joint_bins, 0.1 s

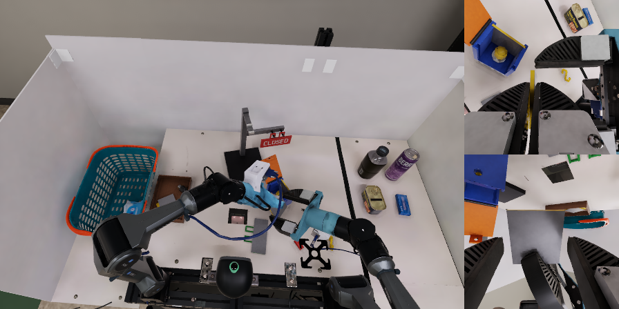R joints 5 51 -24 71 45 82, 207 -95 176, 49 73 -48, -85 52 -8, 76. L joints -53 85 -67 -22 36 -12, 221 -78 190, 23 -66 -72, -50 -71 49, 5. Camera -142 44 952, 57 2 -82, 6 -100 1

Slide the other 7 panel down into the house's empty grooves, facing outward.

111 121 126 120 146 132 204 128 128 128 128 128 128 0
